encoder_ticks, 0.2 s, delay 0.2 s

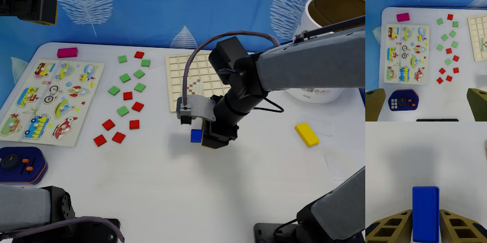R joints 28 91 45 -32 -21 -58, 226 -40 24, 0 41 -91, 100 -2 -1, 27. L joints 12 76 97 -85 6 12, 269 271 300, 45 0 -89, -1 -100 -1, 94. Camera -81 -12 539, 55 4 -83, 4 -100 -3
2370,3085,2565,1682,1814,1389,27,2189,2918,3151,1085,2116,2183,94

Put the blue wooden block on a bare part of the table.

2379,3095,2561,1689,1822,1390,14,2189,2918,3151,1085,2116,2183,94
